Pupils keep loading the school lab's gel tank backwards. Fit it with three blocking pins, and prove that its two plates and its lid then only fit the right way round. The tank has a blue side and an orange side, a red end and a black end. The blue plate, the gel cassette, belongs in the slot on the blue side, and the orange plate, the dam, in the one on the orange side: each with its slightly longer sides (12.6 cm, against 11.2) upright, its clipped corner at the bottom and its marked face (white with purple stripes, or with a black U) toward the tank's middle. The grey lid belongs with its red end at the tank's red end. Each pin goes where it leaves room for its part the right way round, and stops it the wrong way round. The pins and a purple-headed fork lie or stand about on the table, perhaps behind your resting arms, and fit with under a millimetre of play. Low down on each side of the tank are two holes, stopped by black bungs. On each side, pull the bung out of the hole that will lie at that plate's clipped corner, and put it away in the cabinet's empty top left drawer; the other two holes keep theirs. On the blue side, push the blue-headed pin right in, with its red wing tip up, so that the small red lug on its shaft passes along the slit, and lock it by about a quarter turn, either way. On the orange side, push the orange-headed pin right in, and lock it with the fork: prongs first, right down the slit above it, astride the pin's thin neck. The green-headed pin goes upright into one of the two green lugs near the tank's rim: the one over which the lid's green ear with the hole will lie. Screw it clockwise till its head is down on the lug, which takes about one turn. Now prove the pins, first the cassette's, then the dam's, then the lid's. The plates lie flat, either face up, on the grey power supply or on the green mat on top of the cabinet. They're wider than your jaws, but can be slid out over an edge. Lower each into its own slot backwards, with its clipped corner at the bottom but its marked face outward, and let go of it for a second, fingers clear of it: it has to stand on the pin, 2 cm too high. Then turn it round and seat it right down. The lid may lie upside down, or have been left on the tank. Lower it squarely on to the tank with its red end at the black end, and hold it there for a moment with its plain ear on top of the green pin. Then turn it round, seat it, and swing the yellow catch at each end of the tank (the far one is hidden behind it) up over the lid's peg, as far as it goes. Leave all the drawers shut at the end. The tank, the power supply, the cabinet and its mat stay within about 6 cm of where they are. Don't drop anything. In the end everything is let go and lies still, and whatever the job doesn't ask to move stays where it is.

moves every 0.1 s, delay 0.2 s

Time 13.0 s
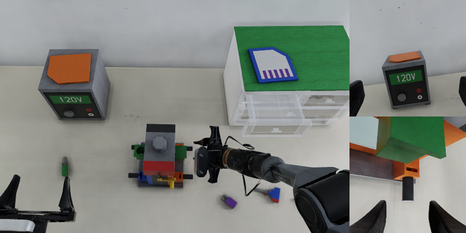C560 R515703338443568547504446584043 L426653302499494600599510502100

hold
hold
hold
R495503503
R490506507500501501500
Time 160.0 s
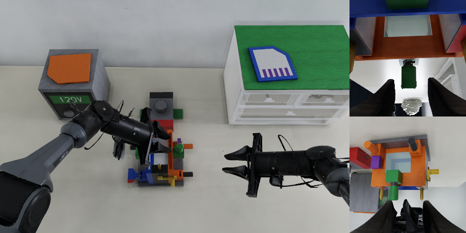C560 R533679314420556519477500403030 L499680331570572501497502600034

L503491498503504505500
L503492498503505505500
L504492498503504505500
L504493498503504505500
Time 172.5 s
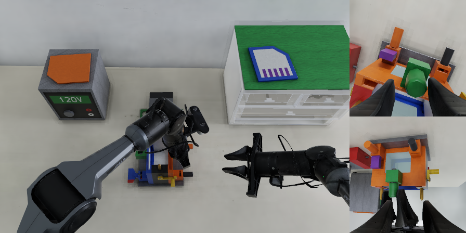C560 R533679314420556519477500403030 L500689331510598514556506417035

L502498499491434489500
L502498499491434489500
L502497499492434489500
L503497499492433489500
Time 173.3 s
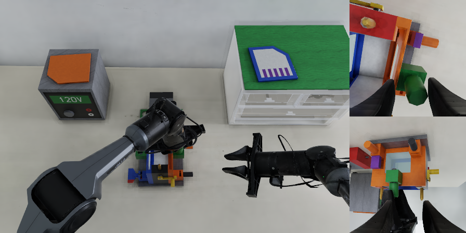C560 R533679314420556519477500403030 L503689330509599512594488533035

L503497499500500499494
L502497498500500499494
L502497498500500500494
L501498498500500500494
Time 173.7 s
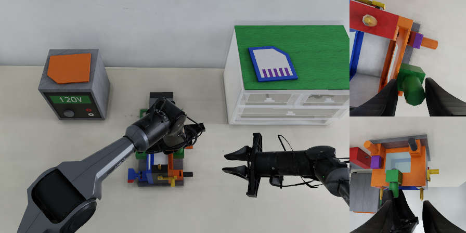C560 R533679314420556519477500403030 L504689330510599513592486536026

L500498498500500500494
L499498499499500500494
L499499499500500500495
L499499499500500500495
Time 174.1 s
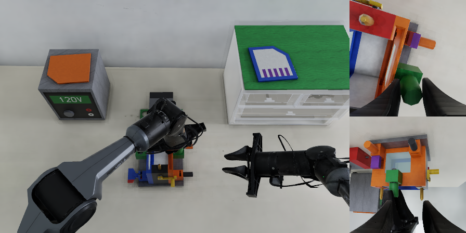C560 R533679314420556519477500403030 L504689330510599513592486536022

L499499499500500500507
hold
hold
hold
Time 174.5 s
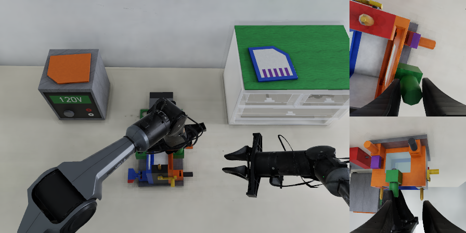C560 R533679314420556519477500403030 L504689330510599513592486536022

L499499499503522504500
L499499499506543507500
L499500499508560510500
L499500499508566511500
L499500500509567511500
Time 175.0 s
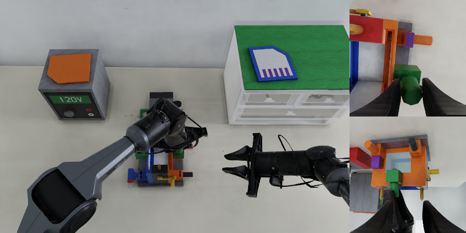C560 R533679314420556519477500403030 L504689330510599514599488510022

L498501500509567511500
L498501501509567511500
L498501501509567511500
L498502501509567511500
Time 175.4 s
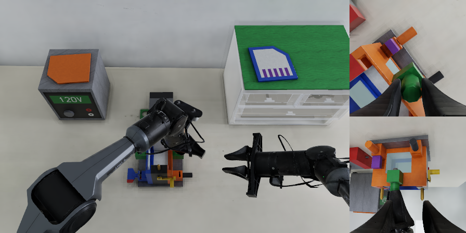C560 R533679314420556519477500403030 L502689330511598514573501432021

L498502502509567511500
L500500500500500500500
L500500500500500500500
L500500501499492499500
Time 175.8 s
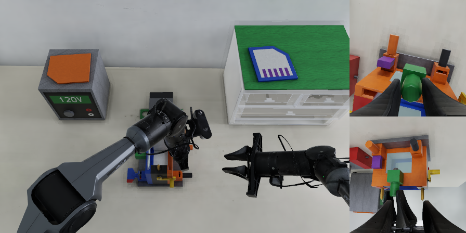C560 R533679314420556519477500403030 L502689331513598514519512403022

hold
L498501502500499500515
L498501502500499500515
L499501502500499500508
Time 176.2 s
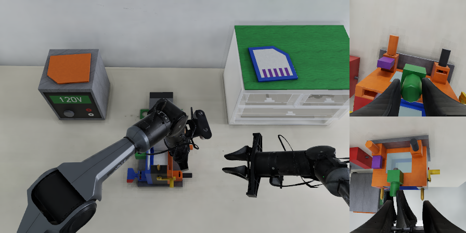C560 R533679314420556519477500403030 L502689330513598514526511404025

L500502502
L501502502
L501502502
L501502502
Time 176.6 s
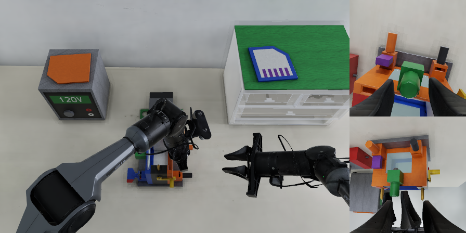C560 R533679314420556519477500403030 L501689330512598513526510404036

L501501502
L501501502
L501501502
L501501502
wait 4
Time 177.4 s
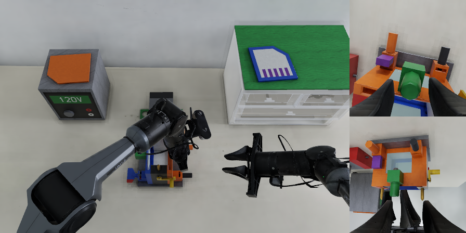C560 R533679314420556519477500403030 L501689330512598514526510404036

R507495509504501495510 L501488500504500497500
R514489518507501490510 L501477501508500494500
R519484525510501486518 L490470496509498492500
R521483528511501484514 L479467491509497492500
R518487523509501487507 L478474490506497495500
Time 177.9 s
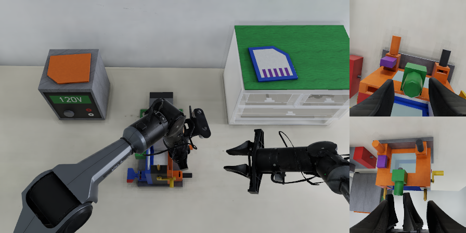C560 R536676319424561521478507403045 L502684331517597519527514405036

R517489521509502487513 L473478488505495496500
R517488521509502487513 L469481486504494497500
R519486523509502487507 L464481484503494497500
R514490518507502491500 L474487489502496498500
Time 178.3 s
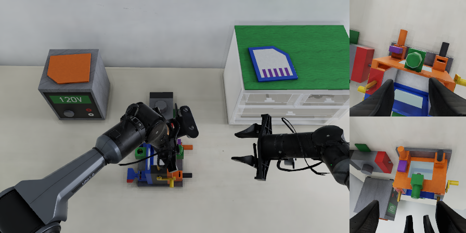C560 R541672325432568527480518404060 L495677328522594526532518407036

R514490517507502490513 L474488488502495499500
R515489519508502489513 L470488485503495499500
R518487523509502487507 L464486481503494498500
R513490518507502490500 L473489487502496498500
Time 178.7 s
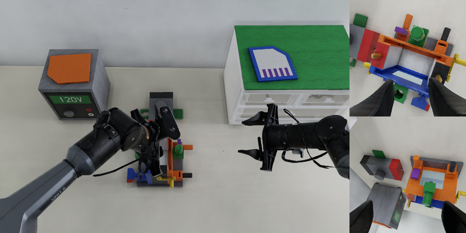C560 R546669331441574532483528405076 L484671323522593530539520410036

R514491518507502490513 L473490486502495499500
R515490520507502489513 L470490483503495499500
R518488524508502487507 L464489479503494499500
R513492519506502490500 L473492485502495499500
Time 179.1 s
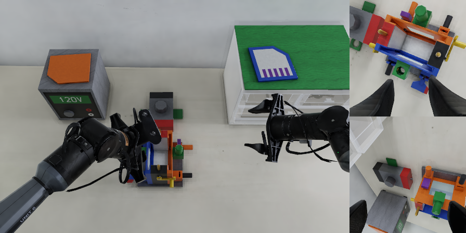C560 R551665336450578538486536408089 L475667319523591534544522413036

R514493519506501490510 L472493484502495499500
R515492522507501489510 L468493480502494499500
R517490526509501487506 L463492475502493499500
R513492520507502490500 L474495481501495500500
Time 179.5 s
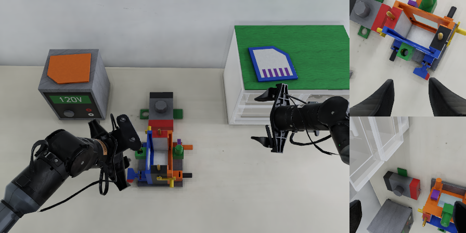C560 R555662342459581543490543410098 L465662315523589540551525417036

R516492525508502488500 L476496481501496501500
R519491532509502486500 L474496480501496501500
R517492529509501487500 L477498483501496501500
R517494529509501488500 L486501488
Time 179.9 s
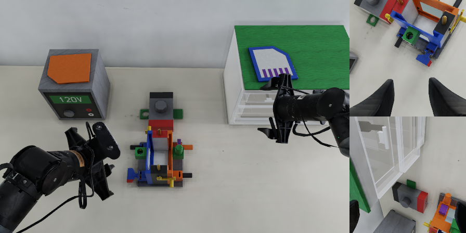C560 R560659349470582549496550413099 L456659310522587545557526422036

R515496528508501489500 L494503493
R513496528508501489500 L497504495
R512496525507501490500 L497503496
R508496518506501493500 L497503495
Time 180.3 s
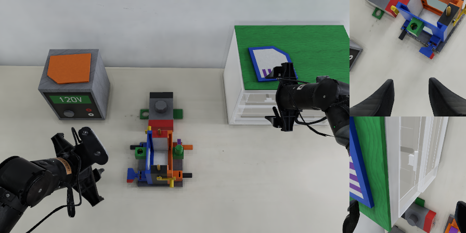C560 R565658357480582554502556417099 L453658308520586547559528424036

R507498516505501494500 L498504495
R506500515505501495500 L498503496
R506500515505500495500 L499502498
R505500514505500496500
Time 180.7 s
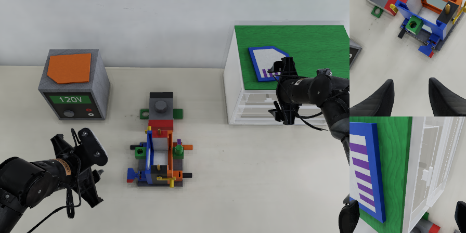C560 R568658361486581557506558419099 L453659307520587546558527424036

R505500513505500496500
R505500513505500496500
R505499513505500495500
R503499510504500496500
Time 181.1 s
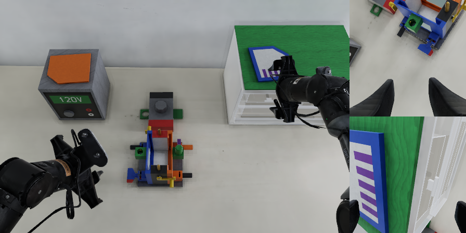C560 R569660363489580559507559420099 L452659307519587546558527423036

R502497508503500498500
R501496507503500499500
R501496506503500499500
R501497505
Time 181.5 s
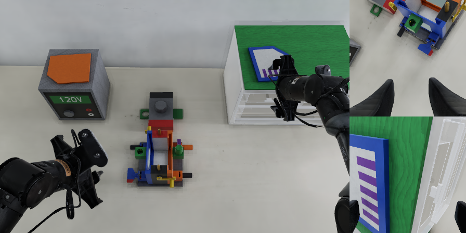C560 R570660365491580559509560421099 L453659307519587546558527423036

R501498505
R501498504
R500498503
R500499502
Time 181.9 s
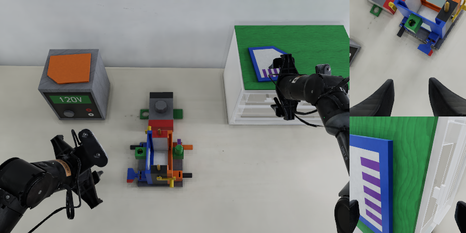C560 R570660365491579561509561421099 L453659307519587546558527423036

hold
hold
hold
hold
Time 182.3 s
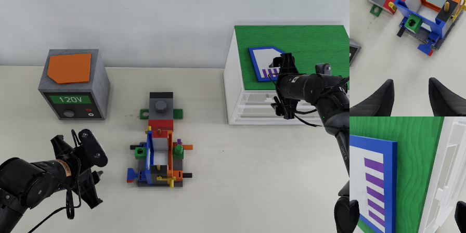C560 R570659366492579561509562422099 L453659307519587546558527423036

R500503500
R500506500
R500506500
R500510499
R499512498
R499511498
R499511498
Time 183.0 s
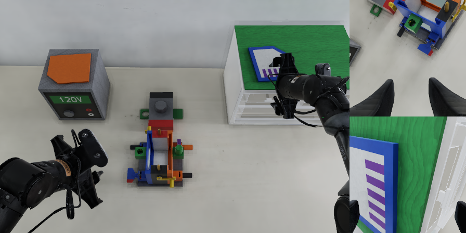C560 R570660367492578562509563423099 L453659307519587546558527423036

R499511498
R499511498
R499512498
R499512498
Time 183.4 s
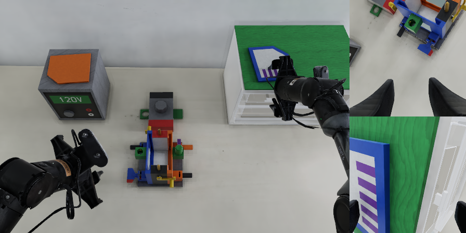C560 R570663367492578562509563423099 L453659307519587546558527423036

R499512498
R499512497
R499512496497499500500
R499511495497499500500
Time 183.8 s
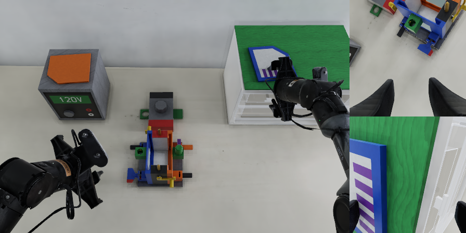C560 R570663368492577564509564424099 L453659307519587546558527423036

R499511495496499500500
R499511495496499501500
R499511495496499501500
R499511495496499500500
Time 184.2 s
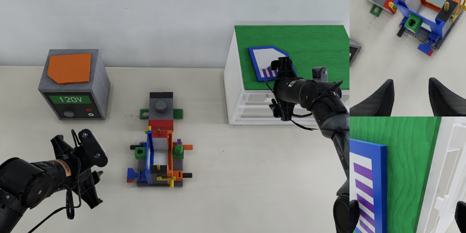C560 R570663368492577564510564424099 L453659307519587546558527423036

R499510495497499500500
R500500500500500500500
R500500500
hold
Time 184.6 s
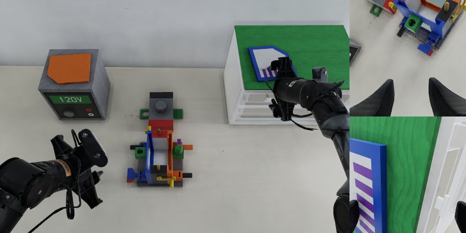C560 R570664368492576564510565424099 L453659307519587546558527423036

hold
R499504497
R499508496
R497508488
R495507480
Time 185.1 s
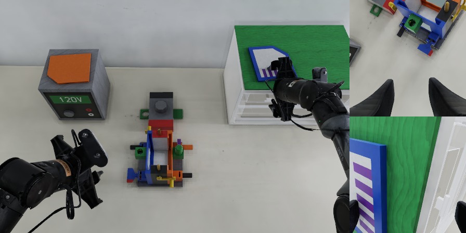C560 R570664368492576565509566425099 L453659307519587546558527423036

R495507481
R495506480496500500500
R495505481496500500500
R495505480496499500500
